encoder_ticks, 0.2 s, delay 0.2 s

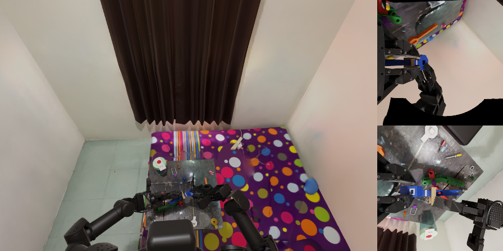R joints -6 -40 13 -120 28 -8 73, 411 -99 170, 26 59 -76, 70 43 57, 27. L joints -31 48 -62 -97 91 15 -32, 408 -20 167, 24 -97 -4, -57 -17 81, 25. Camera -40 -46 1335, 65 -2 -76, 0 -100 2
1981,1596,2196,687,2361,1952,2878,27,1693,2594,1338,947,3083,2217,1683,25

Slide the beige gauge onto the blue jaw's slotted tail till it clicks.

1981,1596,2197,687,2361,1952,2878,0,1708,2584,1363,949,3073,2233,1684,0
